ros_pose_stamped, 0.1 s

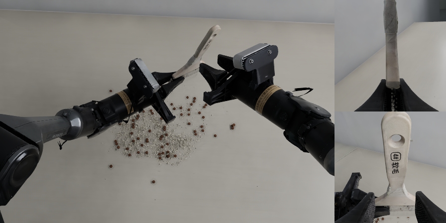R 378 -86 272, 70 64 -30, 61 -77 -21, 43. L 402 -13 176, 60 -78 -17, -80 -57 -19, 11. Camera -9 -11 835, 44 2 -90, 5 -100 0
right_pose: {position: {x: 0.3780, y: -0.0865, z: 0.2717}, orientation: {x: -0.780, y: -0.206, z: -0.524, w: 0.273}}
right_gripper: {position: 0.0431}
left_pose: {position: {x: 0.4021, y: -0.0127, z: 0.1765}, orientation: {x: 0.650, y: -0.405, z: 0.602, w: 0.226}}
left_gripper: {position: 0.0115}

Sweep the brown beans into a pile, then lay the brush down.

right_pose: {position: {x: 0.3924, y: -0.0753, z: 0.2680}, orientation: {x: -0.778, y: -0.208, z: -0.527, w: 0.271}}
right_gripper: {position: 0.0322}
left_pose: {position: {x: 0.4020, y: -0.0128, z: 0.1766}, orientation: {x: 0.649, y: -0.405, z: 0.603, w: 0.226}}
left_gripper: {position: 0.0000}
